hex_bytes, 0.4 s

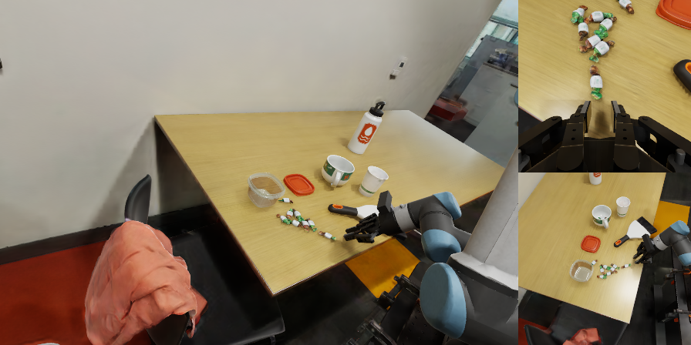R 486 606 676, -51 82 25, 45 1 89, 25. Camera 661, 17 56 81, 96 -29 0

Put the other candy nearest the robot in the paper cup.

80080E7FB800808800B58
